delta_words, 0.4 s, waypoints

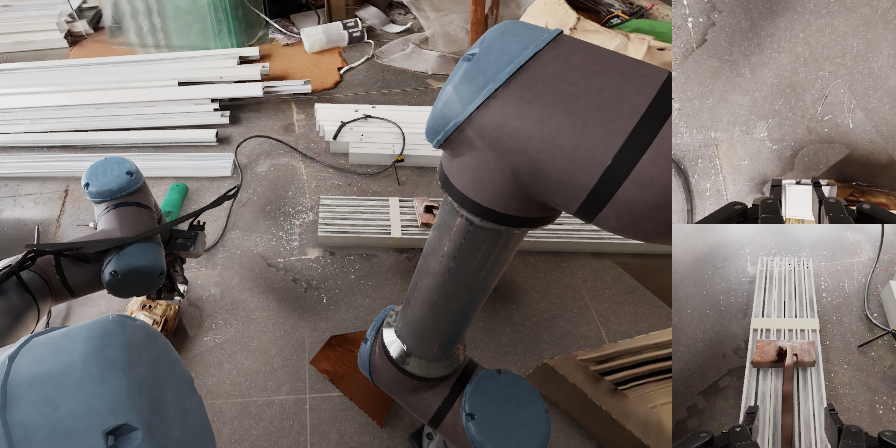R 303 675 615, -50 87 1, 2 0 100, 56. L -306 743 410, 1 100 0, -6 0 -100, 25. Camera 819, 0 79 61, 100 0 0

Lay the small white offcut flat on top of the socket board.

R right 0 close 1 L up 6 away 1 tipaway 0 close 25
